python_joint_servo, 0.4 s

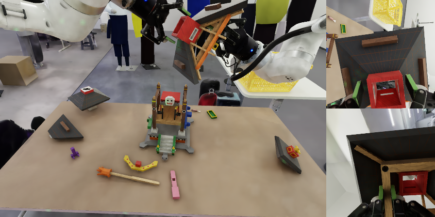R joints 1 3 2 -124 114 69 -18, 496 -120 476, -12 85 51, -26 47 -84, 15. L joints -35 -17 -2 -116 -44 145 -37, 477 -22 466, 36 -77 -54, 26 -47 84, 82. Camera -101 18 577, 82 1 -57, 3 -100 2
right.servo_j([0.019, 0.045, 0.029, -2.158, 1.985, 1.208, -0.315])
right.gripper.move(0.015)
left.servo_j([-0.617, -0.294, -0.033, -2.026, -0.775, 2.539, -0.638])
left.gripper.move(0.082)

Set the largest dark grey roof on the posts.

right.gripper.move(0.000)
left.servo_j([-0.620, -0.290, -0.030, -2.024, -0.795, 2.542, -0.618])
left.gripper.move(0.038)
